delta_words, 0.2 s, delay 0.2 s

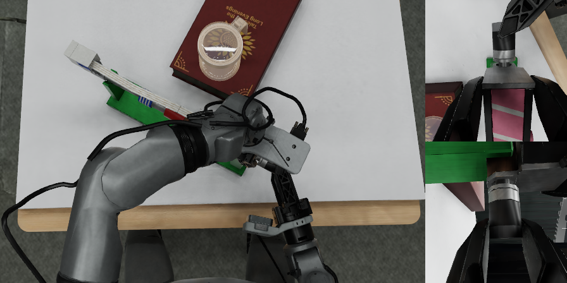R 114 842 107, -29 -2 96, 4 -100 -1, 26. L 75 787 131, 23 97 -12, -49 1 -87, 42. Camera 952, 0 98 18, 100 0 0

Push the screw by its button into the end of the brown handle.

R near 1 tipaway 0 open 13 L right 0 close 3
